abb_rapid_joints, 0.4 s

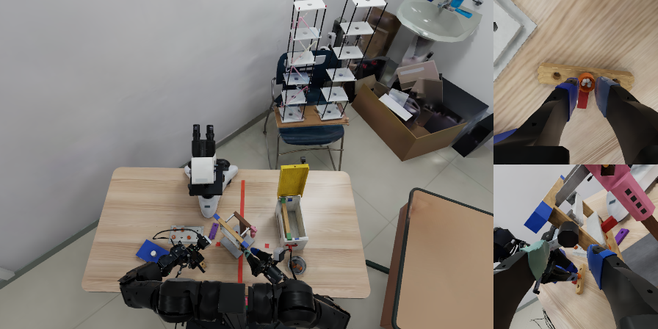R joints -7 43 -52 88 59 26 39, 216 -32 171, 67 74 -1, 53 -48 -70, 35. L joints -23 -54 64 88 -44 -4 39, 219 183 31, 19 -20 -96, -72 -69 0, 15. Camera -104 -26 1325, 52 1 -85, 3 -100 1
T_ROB_R: MoveAbsJ [-7.4,43.5,-52.2,87.8,58.9,26.2,39.1], vmax, fine, tool0;
T_ROB_R: g_MoveTo 34.6;
T_ROB_L: MoveAbsJ [-23.3,-53.8,63.6,87.9,-43.7,-4.2,38.9], vmax, fine, tool0;
T_ROB_L: g_MoveTo 14.9;

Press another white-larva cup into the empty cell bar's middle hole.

T_ROB_R: g_MoveTo 35.7;
T_ROB_L: MoveAbsJ [-22.7,-53.1,63.9,86.6,-43.2,-3.6,37.7], vmax, fine, tool0;
T_ROB_L: g_MoveTo 9.1;
